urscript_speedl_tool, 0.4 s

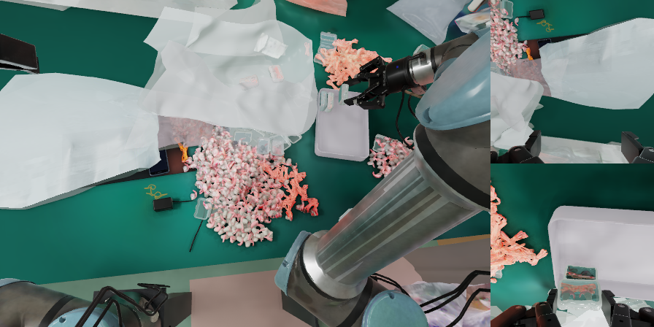R 312 690 482, -63 76 15, -12 10 -99, 54. L -316 339 267, -4 88 48, -100 -1 -6, 88. Camera 771, 3 93 36, 100 -4 0

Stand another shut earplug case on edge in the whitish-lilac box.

speedl(in_tool([0.046, 0.009, 0.063, 0.00, 0.00, 0.00]), a=5) # right
rq_move(216) # right
speedl(in_tool([0.000, 0.000, 0.000, 0.00, 0.00, 0.00]), a=5) # left
rq_move(0) # left
